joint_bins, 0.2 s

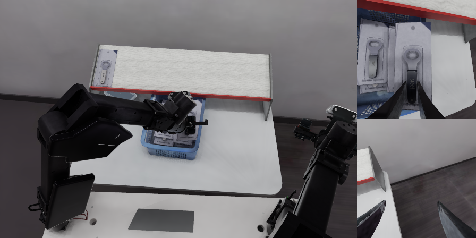R joints -32 46 23 -8 -8 -4, 258 -443 205, 78 -35 -52, -41 -91 -1, 88. L joints -51 111 69 -14 -11 -45, 314 -44 106, 45 -31 -84, -11 -95 29, 20. Camera -215 -36 943, 55 2 -83, 5 -100 1

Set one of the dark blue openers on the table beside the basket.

128 128 128 128 128 128 255 107 152 171 95 110 114 0
